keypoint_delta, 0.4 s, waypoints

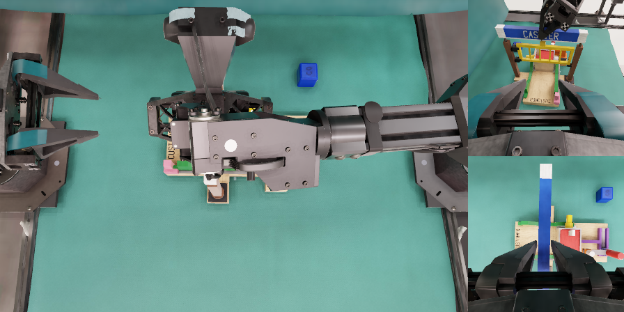R -34 446 171, -4 87 49, 100 4 2, 17. L -207 425 155, 93 36 8, 8 0 -100, 49. Camera 673, 0 98 22, 100 0 0

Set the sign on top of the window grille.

R499513499521501499487499499 L500500500500500496500500504
